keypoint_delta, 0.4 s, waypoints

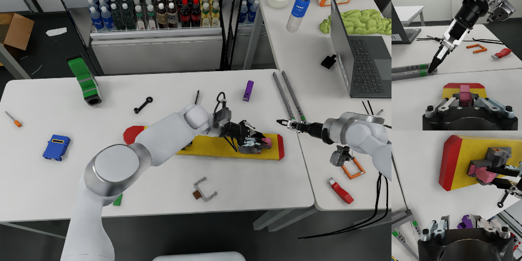R 315 824 470, -53 62 57, -82 -54 -17, 40. L 248 844 403, 87 48 -6, -6 0 -100, 18. Camera 896, 0 88 47, 100 0 0

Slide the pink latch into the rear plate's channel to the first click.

R500500500496497499504502501 L496500500501500515499500486
